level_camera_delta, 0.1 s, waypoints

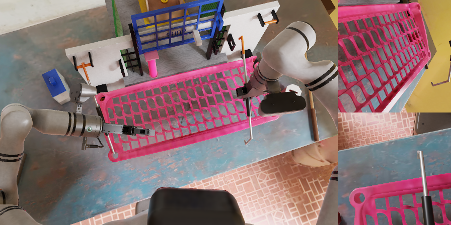R 235 742 275, 4 100 5, -99 5 -13, 13. L -73 737 166, 81 58 4, 57 -78 -25, 63. Camera 992, 0 96 29, 100 0 0

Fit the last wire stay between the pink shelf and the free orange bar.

R568481544524476498487 L410487500496486516501
